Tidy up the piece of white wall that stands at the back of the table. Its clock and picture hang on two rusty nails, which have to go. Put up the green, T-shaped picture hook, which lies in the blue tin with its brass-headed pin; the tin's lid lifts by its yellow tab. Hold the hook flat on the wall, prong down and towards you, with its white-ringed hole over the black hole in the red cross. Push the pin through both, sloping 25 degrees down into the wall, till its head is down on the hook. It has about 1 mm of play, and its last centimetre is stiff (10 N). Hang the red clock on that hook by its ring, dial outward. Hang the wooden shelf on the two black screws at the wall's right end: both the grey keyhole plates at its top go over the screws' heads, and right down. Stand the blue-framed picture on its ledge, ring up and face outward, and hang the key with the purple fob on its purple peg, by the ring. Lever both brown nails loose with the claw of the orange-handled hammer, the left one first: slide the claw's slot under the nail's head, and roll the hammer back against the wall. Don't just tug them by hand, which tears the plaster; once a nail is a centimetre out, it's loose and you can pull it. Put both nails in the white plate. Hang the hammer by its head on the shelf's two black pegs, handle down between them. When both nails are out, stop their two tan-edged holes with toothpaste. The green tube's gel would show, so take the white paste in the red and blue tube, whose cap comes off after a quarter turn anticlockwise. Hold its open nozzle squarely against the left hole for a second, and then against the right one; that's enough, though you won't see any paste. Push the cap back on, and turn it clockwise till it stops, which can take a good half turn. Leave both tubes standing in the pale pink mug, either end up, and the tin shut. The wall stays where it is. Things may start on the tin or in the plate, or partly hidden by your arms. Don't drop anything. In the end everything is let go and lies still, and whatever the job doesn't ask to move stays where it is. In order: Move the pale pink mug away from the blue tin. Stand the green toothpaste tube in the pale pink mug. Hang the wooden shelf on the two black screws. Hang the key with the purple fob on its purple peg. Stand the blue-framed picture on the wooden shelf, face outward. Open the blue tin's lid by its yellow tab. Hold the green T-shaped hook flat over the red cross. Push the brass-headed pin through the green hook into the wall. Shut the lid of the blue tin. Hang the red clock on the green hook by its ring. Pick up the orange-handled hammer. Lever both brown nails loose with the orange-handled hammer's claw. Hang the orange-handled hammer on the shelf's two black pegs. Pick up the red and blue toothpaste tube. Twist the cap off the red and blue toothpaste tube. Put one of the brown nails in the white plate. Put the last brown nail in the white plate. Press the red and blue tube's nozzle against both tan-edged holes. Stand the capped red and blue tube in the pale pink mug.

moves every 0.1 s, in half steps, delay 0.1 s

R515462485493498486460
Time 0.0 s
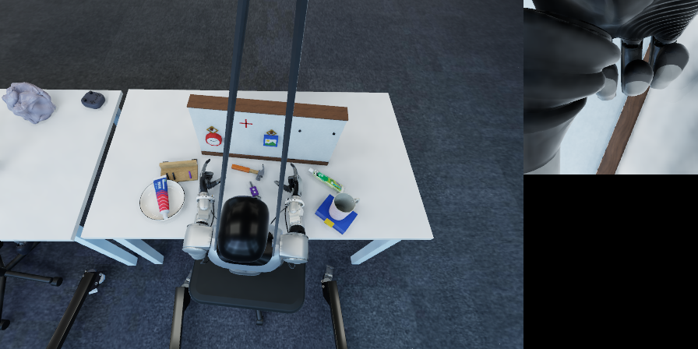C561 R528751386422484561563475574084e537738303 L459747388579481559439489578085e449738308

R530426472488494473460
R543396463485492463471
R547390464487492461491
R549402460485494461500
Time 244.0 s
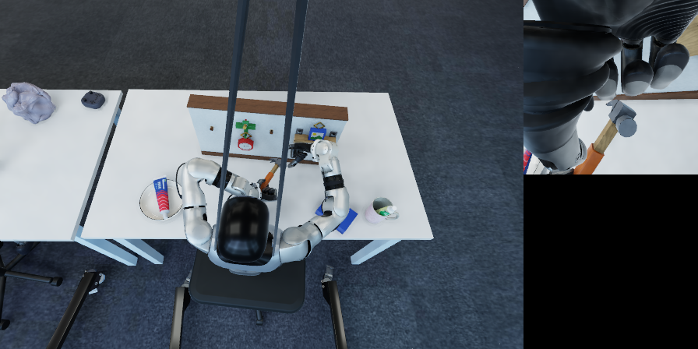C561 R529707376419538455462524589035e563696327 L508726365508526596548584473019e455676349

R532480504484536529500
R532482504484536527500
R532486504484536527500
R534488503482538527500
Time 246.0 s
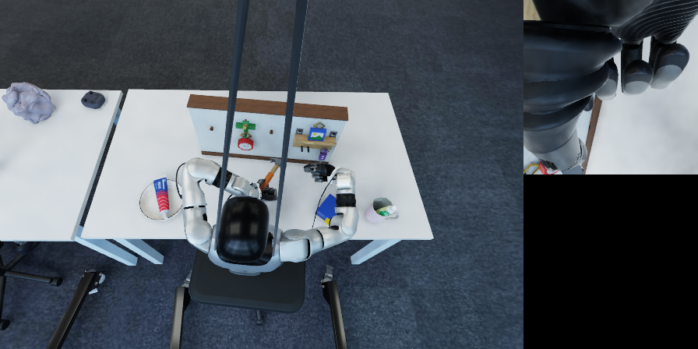C561 R547721376407490535517573566035e568703316 L508726365508526596548584473019e455676349

R506500500495512508500
R506496500498508506500
R506492500
R504488502
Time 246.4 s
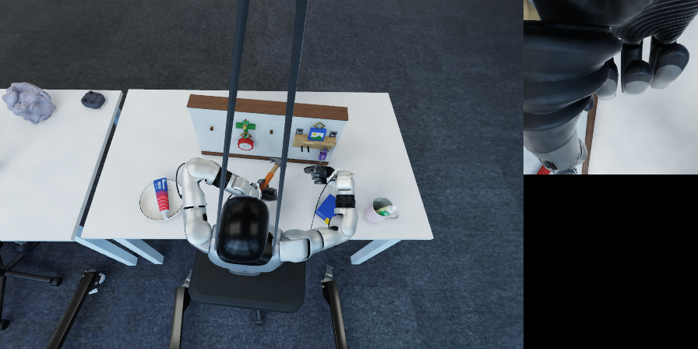C561 R547723376409490539518576562035e568704315 L508726365508526596548584473019e455676349

R504488502
R504488500
R504488500
R504488500
R506488502
R506488502
R506488500
R506488500
R506488502
R506488502
R506488500
R506490500
R506488502
R506488502
R506488502
R506490500
R506490500
R504490500
R504490500
R504492500
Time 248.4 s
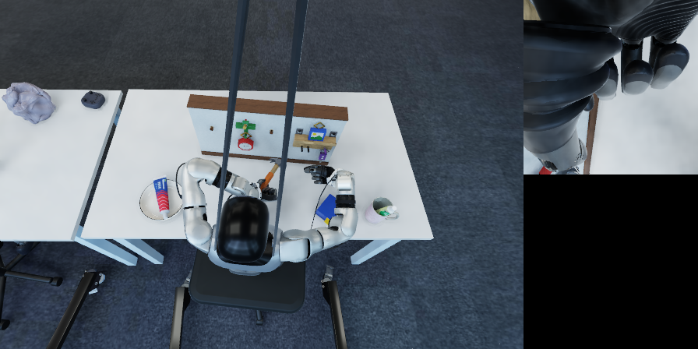C561 R547722376409489539518576563035e568704315 L508726365508526596548584473019e452675348

R504492500
R504492500
R504492500 L481460508499498490490
R504492500 L461420513498496478490
R504492500 L443394518497496466490
R504494500 L445398510493502460490
L441406515495502458490
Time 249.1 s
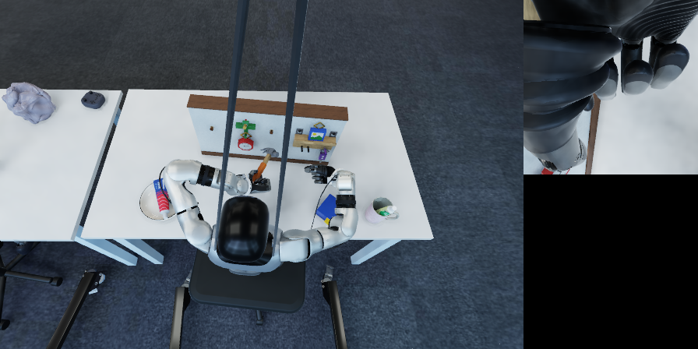C561 R548721376409488540518575563035e568704315 L498711369506527596563574475019e438671341

L441408519497502456490
L439422521497502456490
L438432523497502456490
L436448527499500456490
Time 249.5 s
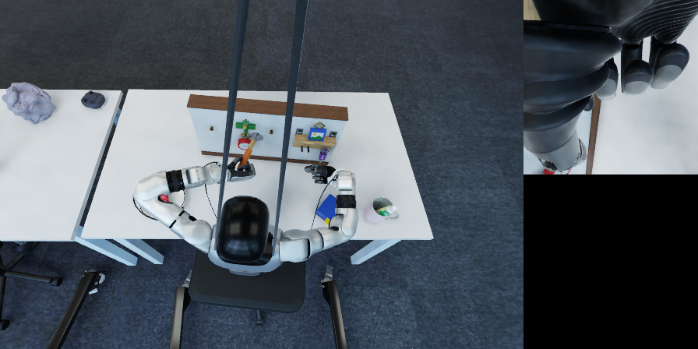C561 R548721376409488540518575563035e568704315 L485697373511527596580554475019e423672327

L436458527499500454490
L459474519500502470490
L457486519500502468490
L448496522499500464490
